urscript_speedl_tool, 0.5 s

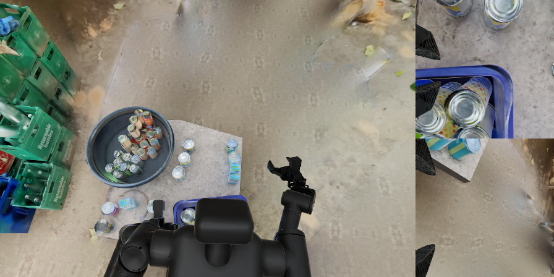R 408 1194 391, -15 60 78, 98 1 18, 95. L -160 1226 31, 17 98 12, 98 -18 6, 34. Camera 1378, 1 92 39, 100 -2 0

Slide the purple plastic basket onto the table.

speedl(in_tool([0.000, 0.000, 0.000, 0.00, 0.00, 0.00]), a=5) # right
rq_move(0) # right
speedl(in_tool([-0.015, 0.012, -0.005, 0.02, -0.05, -0.06]), a=5) # left
rq_move(163) # left
